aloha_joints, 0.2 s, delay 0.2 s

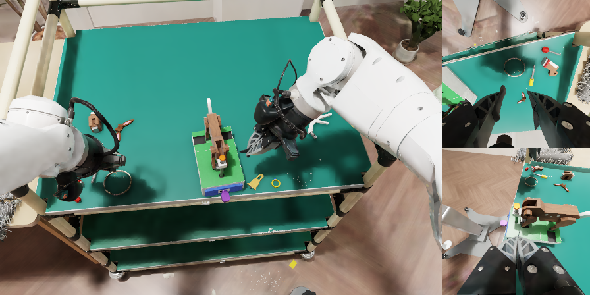R joints -4 -70 -21 -35 51 -9 76, 535 -86 113, -13 56 -82, 97 22 0, 0. L joints -30 -63 67 -86 35 -24 -10, 545 216 110, 37 -7 -93, 21 98 1, 41. Camera 179 6 746, 51 -5 -86, -9 -100 1
[-0.520, -1.097, 1.177, -1.496, 0.604, -0.426, -0.181, 0.48, -0.070, -1.217, -0.371, -0.619, 0.885, -0.161, 1.320, 0.00]

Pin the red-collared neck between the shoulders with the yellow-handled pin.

[-0.422, -1.112, 1.198, -1.318, 0.669, -0.524, -0.060, 0.49, -0.070, -1.217, -0.371, -0.619, 0.885, -0.161, 1.320, 0.00]
